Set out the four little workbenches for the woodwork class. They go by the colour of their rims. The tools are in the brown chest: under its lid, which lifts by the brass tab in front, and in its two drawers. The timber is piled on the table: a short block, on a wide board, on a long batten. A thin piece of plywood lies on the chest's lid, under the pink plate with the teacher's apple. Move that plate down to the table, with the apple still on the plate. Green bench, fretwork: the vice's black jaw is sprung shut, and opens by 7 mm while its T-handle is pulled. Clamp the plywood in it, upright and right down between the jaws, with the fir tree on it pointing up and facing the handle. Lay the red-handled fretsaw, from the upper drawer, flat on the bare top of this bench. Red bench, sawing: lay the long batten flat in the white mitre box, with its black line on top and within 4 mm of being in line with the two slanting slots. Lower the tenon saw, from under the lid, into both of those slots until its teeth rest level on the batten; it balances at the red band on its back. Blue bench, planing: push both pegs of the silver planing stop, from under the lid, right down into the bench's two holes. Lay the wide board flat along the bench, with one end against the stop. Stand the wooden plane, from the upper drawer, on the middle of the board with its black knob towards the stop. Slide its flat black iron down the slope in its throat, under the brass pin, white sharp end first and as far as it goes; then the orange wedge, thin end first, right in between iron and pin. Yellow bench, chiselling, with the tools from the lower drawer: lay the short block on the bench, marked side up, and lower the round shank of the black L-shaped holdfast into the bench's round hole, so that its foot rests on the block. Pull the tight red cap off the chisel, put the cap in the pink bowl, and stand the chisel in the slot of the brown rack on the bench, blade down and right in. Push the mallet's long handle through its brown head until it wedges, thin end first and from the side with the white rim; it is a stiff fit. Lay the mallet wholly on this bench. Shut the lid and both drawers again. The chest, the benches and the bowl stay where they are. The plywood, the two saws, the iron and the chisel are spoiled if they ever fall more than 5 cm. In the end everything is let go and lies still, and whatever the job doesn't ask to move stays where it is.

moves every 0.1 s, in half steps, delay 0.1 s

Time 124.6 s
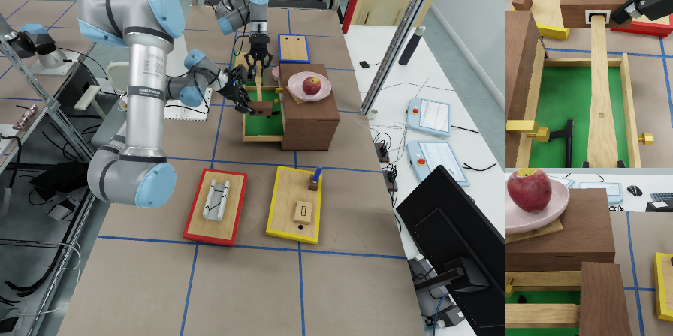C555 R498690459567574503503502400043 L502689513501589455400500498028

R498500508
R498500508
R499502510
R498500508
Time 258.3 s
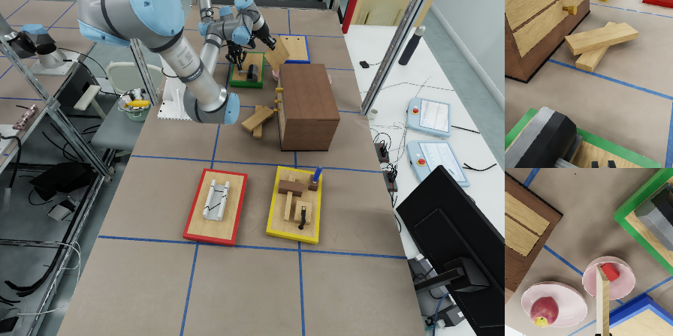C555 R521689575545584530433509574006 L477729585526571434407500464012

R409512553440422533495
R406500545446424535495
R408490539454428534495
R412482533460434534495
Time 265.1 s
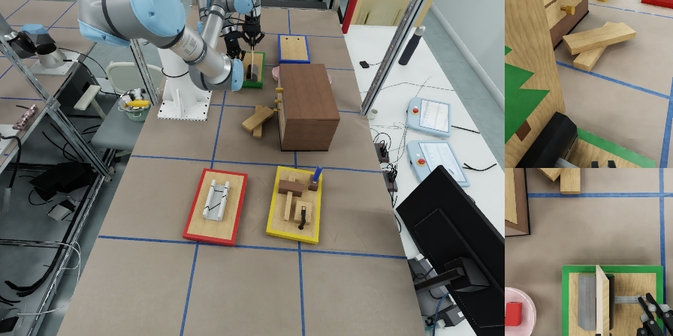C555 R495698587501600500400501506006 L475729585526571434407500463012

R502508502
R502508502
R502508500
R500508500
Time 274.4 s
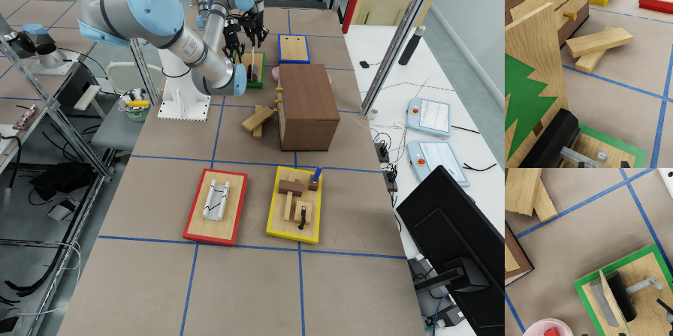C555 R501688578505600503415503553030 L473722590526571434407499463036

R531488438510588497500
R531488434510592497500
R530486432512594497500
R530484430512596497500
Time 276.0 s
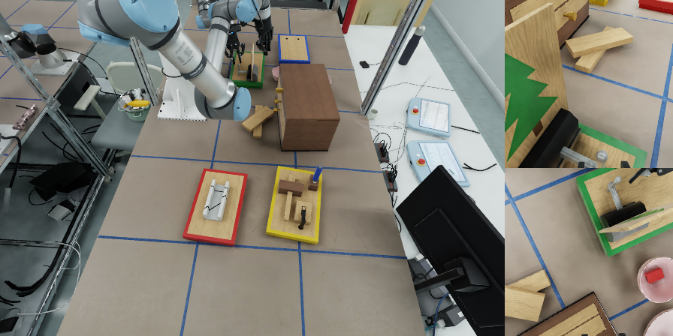C555 R513679548518598509548483586030 L473722590526571434407499463036

R509484449514562501500
R508486454512556501500
R506488460510548501500
R504492466508540502500
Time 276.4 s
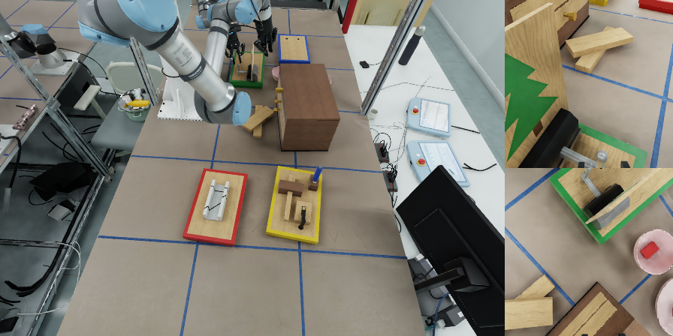C555 R515676542520598510569479569030 L473722590526571434407499463036

R503494472506532502500
R501496480504524500500
R501498486504516500500
R499500490502508500500
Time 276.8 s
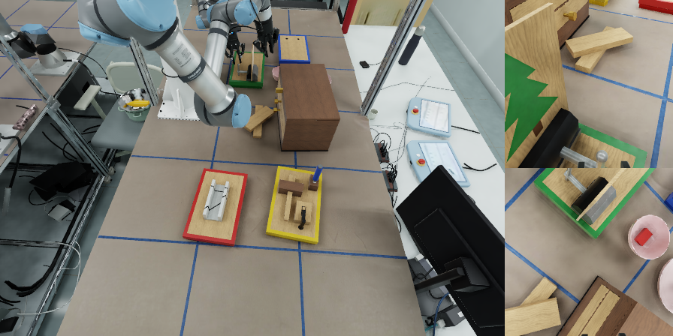C555 R515675539521597510578477558030 L473722590526571434407499463036

R502502494
R500502496
R500502496
R500502498
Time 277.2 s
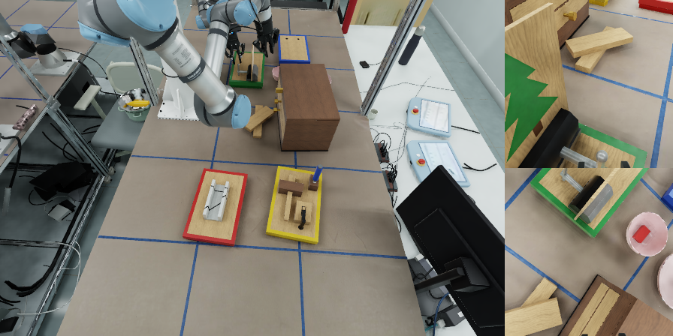C555 R515675538521597510579477556030 L473722590526571434407499463036

R500504498500502500500
R502504496500506500500
R502508494502512498500
R503512490502518498500
R505516486504526496500
R505522484506532496500
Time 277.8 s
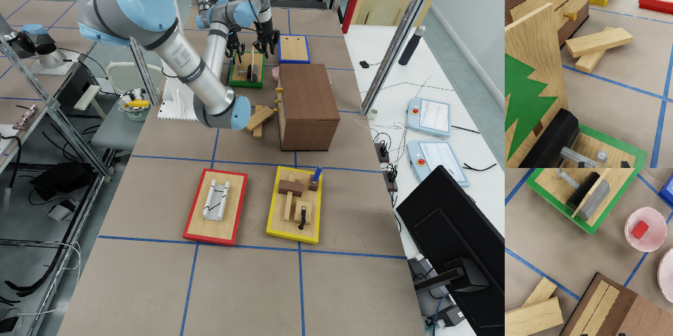C555 R516676537522597510582476552030 L473722590526571434407499463036

R505526480508540496500
R507530476510546493500
R509532472512554493500
R508534468514560491500
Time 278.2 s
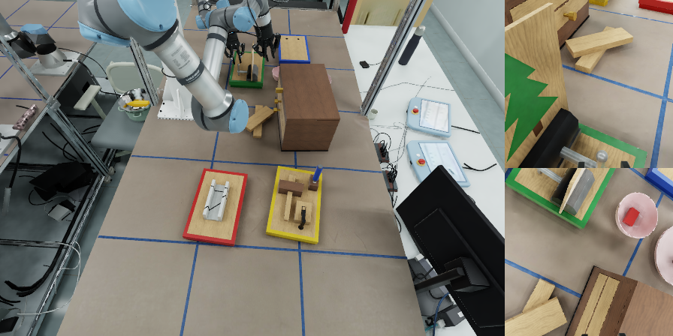C555 R517679534526596509589473538030 L473722590526571434407499463036

R508536464515564489500
R508536462519568489500
R510536457521572489500
R510536455523576487500
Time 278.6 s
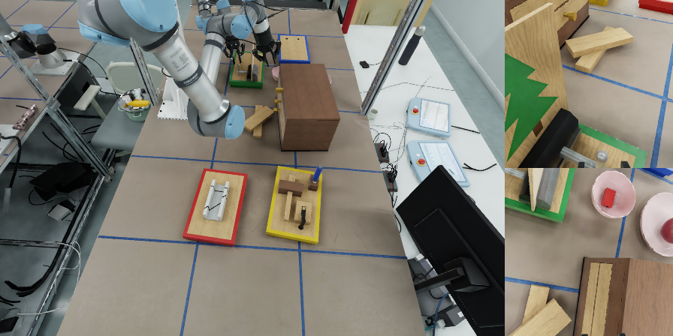C555 R518683530532595507594467511030 L473722590526571434407499463036

R510534453527578487500
R508534454529580486500
R507532452531580486500
R505530452533580484500
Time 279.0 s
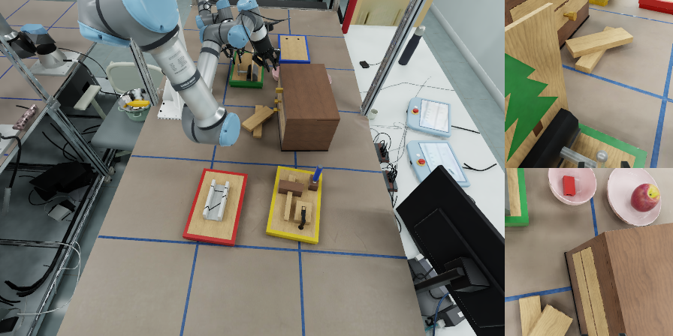C555 R520687524539592505590463477030 L473722590526571434407499463036

R505528452535580484500
R503524452537580484500
R503522452539578484500
R501518452541576484500
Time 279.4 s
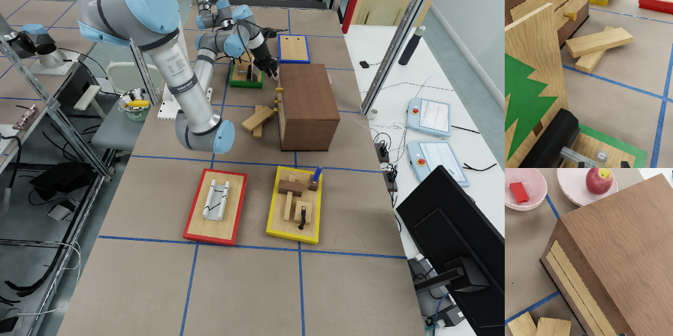C555 R521690517547588504574463444030 L473722590526571434407499463036

R502516454543574484500
R500514456543570484500
R500512458543568486500
R500508460541564486500
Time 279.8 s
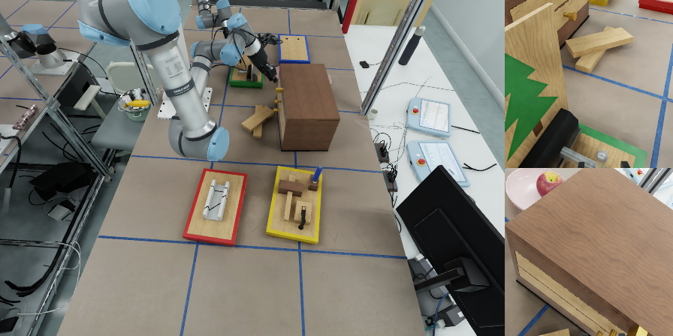C555 R521692511554584503549471418030 L473722590526571434407499463036

R498506462539558488500
R498504464537554488500
R498504468535548488500
R499502472531544488500
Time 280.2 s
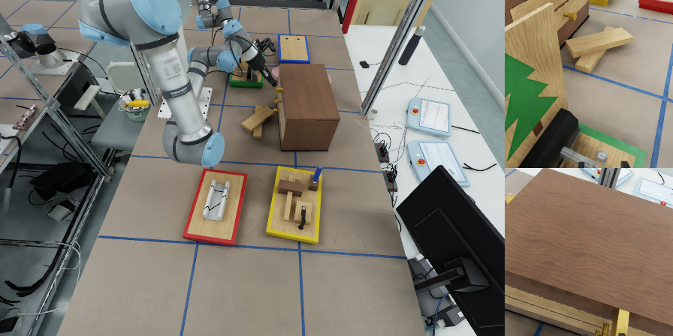C555 R521693506559581502525484405030 L473722590526571434407499463036

R497502476528538491500
R497500480524530493500
R497500486520524495500
R497500490514516495500
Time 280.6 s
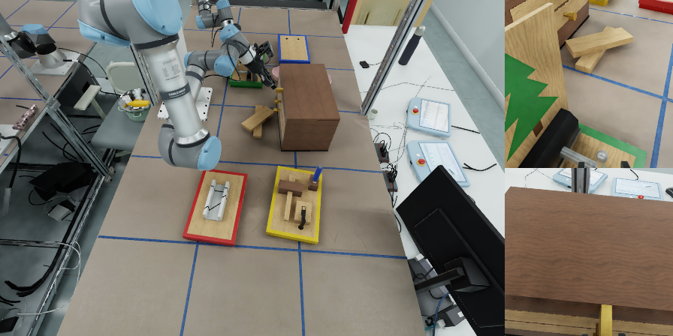C555 R521693503563578502508495400030 L473722590526571434407499463036

R498500496510510497500
R498500500506506498500
hold
R496500502
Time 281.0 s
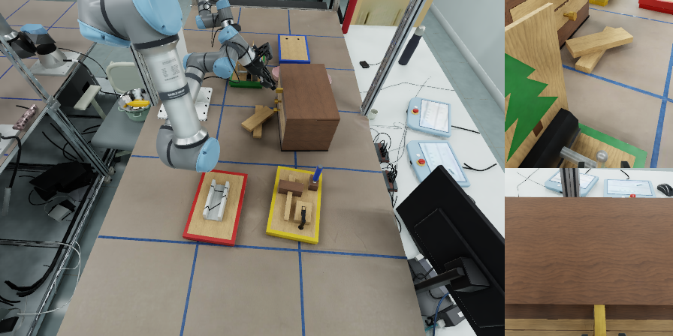C555 R521693502564577502503500400030 L473722590526571434407499463036

R496500502
R496502502
R498502502
hold
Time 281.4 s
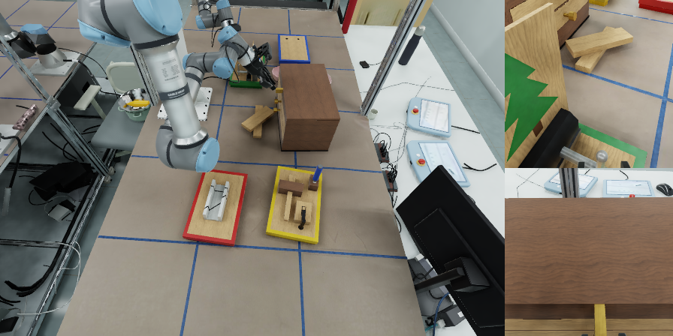C555 R521693502564577502502501400030 L473722590526571434407499463036

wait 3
R506508500
R512514499
R512514501
R516516499
R518516499
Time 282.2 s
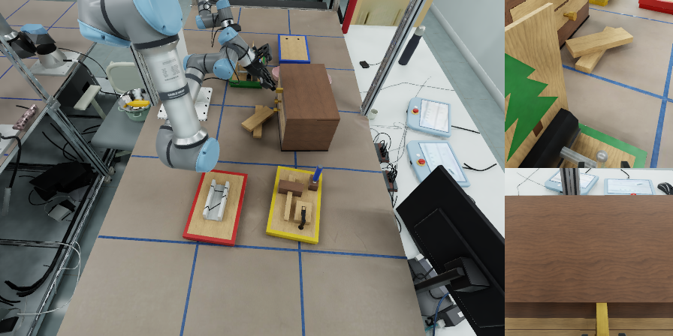C555 R522695502564577502503501400030 L473722590526571434407499463036

R518516499
R518516499
R516512499
R516510499
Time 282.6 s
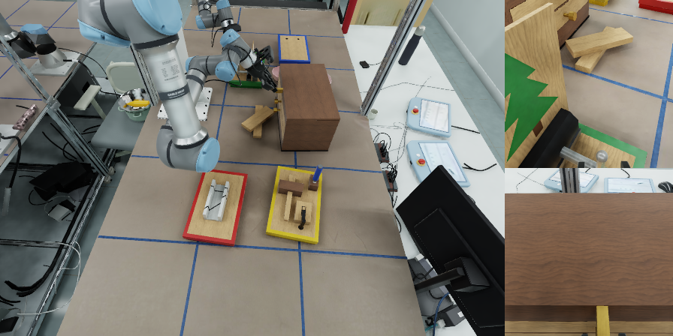C555 R523697502564577502503501400030 L473722590526571434407499463036

R514510499
R514510499
R512510499
R512508499
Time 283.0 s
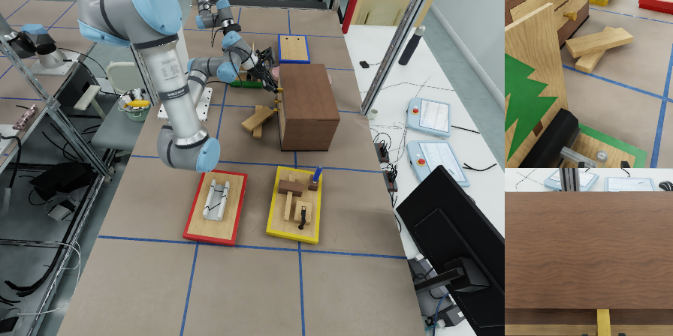C555 R525698502564577502503501400030 L473722590526571434407499463036

R512508499
R510506499
R510506499
R508504498
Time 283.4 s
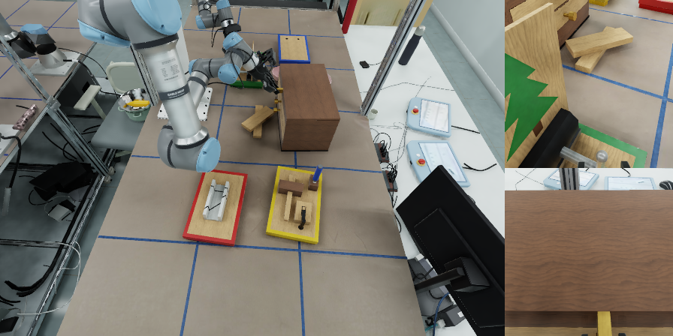C555 R526700502564577502503501400030 L473722590526571434407499463036

R508504498
R508504498
R508504498
R508504498
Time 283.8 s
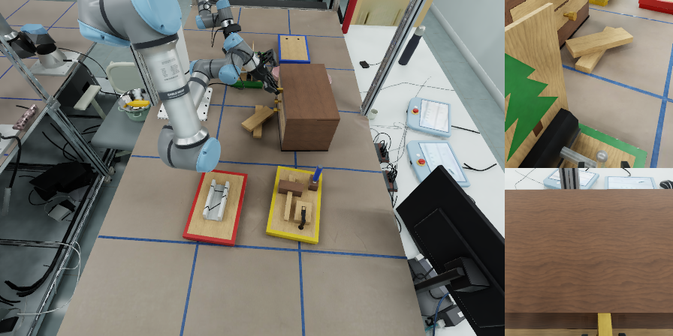C555 R526700502564577502503501400030 L473722590526571434407499463036

R508504500
R508504500
R508504500
R508504500
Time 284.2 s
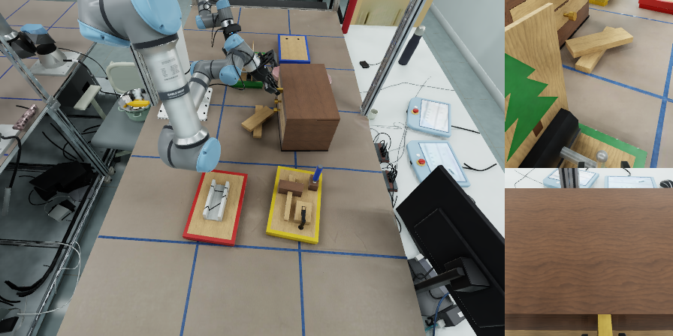C555 R527701502564577502503501400030 L473722590526571434407499463036

R508504500
R508504498
R508502498
R506500498
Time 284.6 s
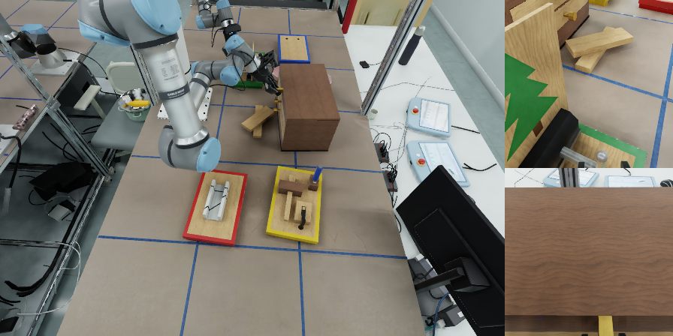C555 R528702502564577502503501400030 L473722590526571434407499463036

R504498498
R504498498
R504498498500500500470
R502498500500500500470
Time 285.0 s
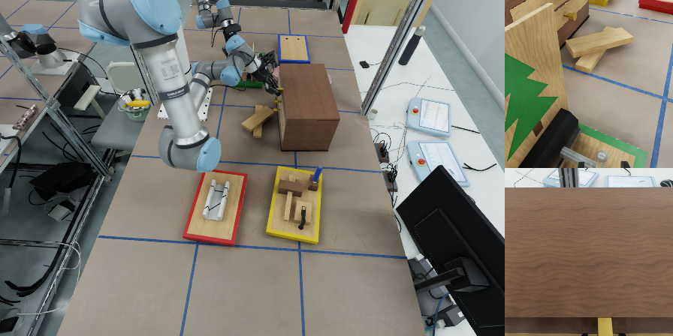C555 R528702502564577502502501400030 L473722590526571434407499463036

R502500500500500500470
hold
R500500500500500500484
R500500500500500500487
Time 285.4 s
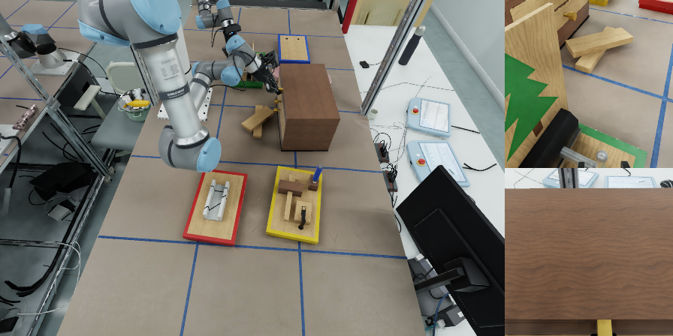C555 R528702502564577502502501400013 L473722590526571434407499463036

R500500500500500500487
R500500500500500500487
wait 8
R500490500
R500478500
R500466500
R502456500
R502456500
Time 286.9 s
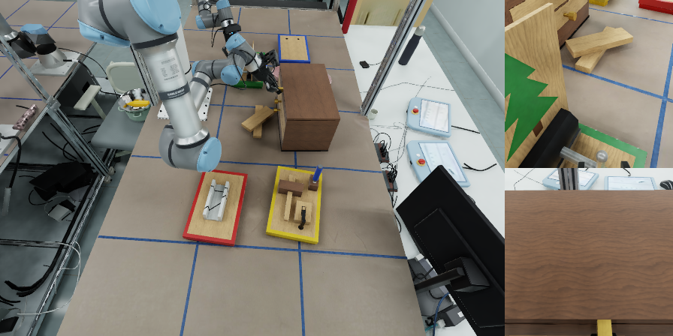C555 R528700502564577502502501400013 L473722590526571434407499463036

R504454500
R504454500
R504458500
R506456500
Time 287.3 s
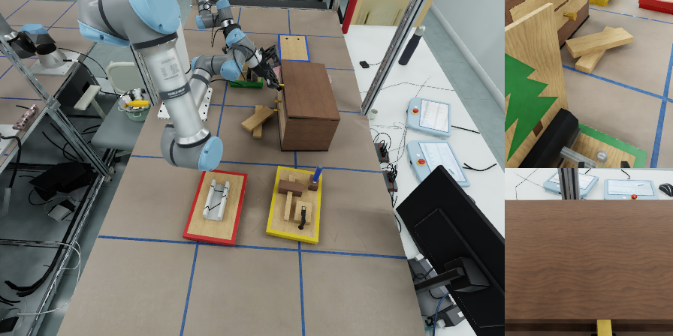C555 R529695502564577502502500400013 L473722590526571434407499463036

R506454500
R506458500
R508456500
R510454499
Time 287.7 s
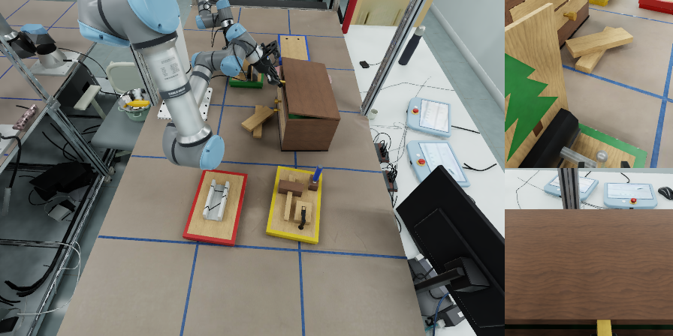C555 R529690502564577502502501400013 L473722590526571434407499463036

R510458499
R510456501
R512454501
R512458501
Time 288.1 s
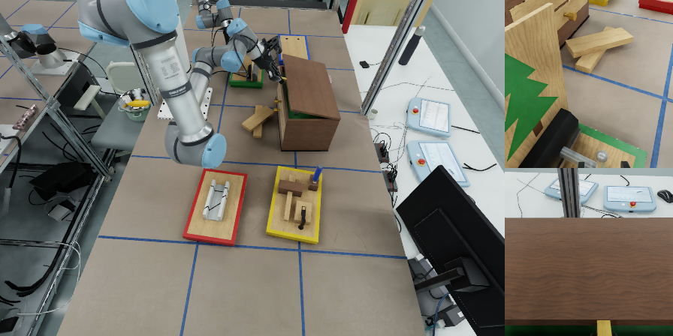C555 R530686502564577502502500400013 L473722590526571434407499463036

R514456501
R514454501
R514458501
R516456501
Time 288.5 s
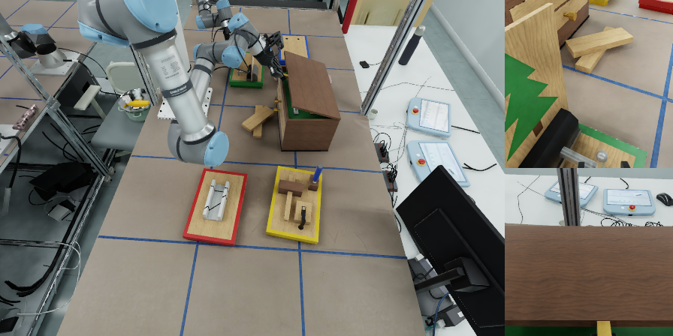C555 R532681502564577502502500400013 L473722590526571434407499463036

R516456501
R516460501
R518458501
R518458501
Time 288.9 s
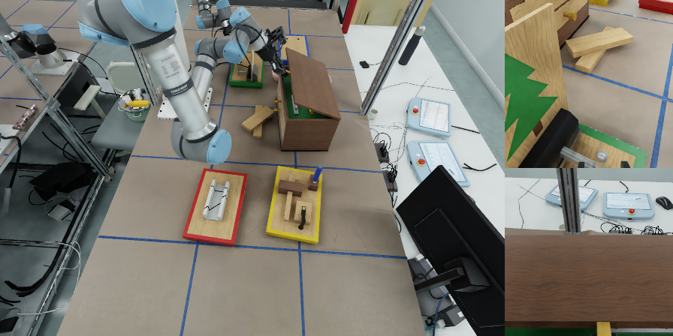C555 R534676502564577502502500400013 L473722590526571434407499463036

R518460501
R520460501
R520458501
R520462501
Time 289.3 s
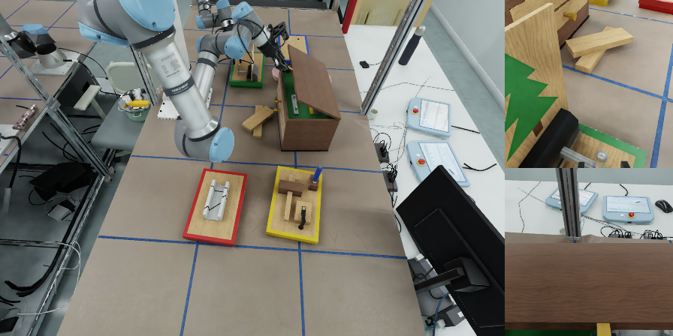C555 R536672502564577502502500400013 L473722590526571434407499463036

R522462501
R522462501
R522466501
R524464501
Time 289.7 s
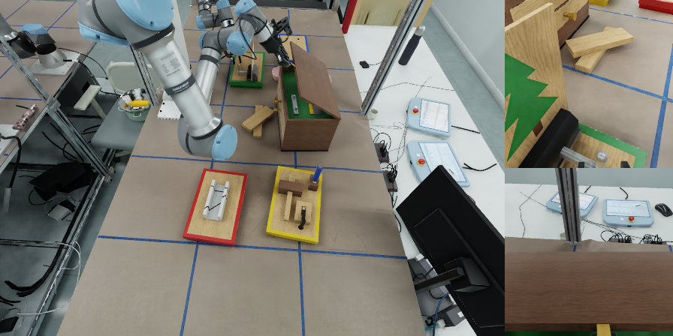C555 R539668502564577502502501400013 L473722590526571434407499463036

R524462501
R522466501
R524466501
R526464501
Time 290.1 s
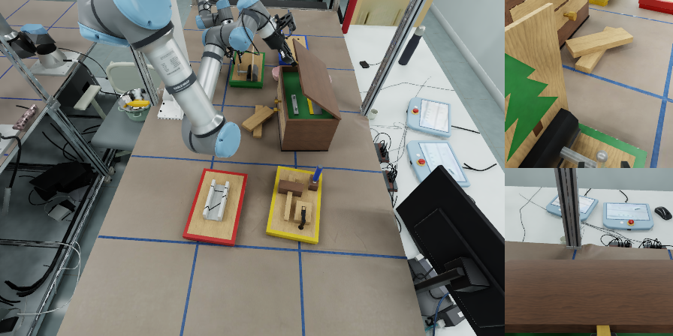C555 R541663502564577502502501400013 L473722590526571434407499463036

R526468501
R528466501
R530466502
R526468503
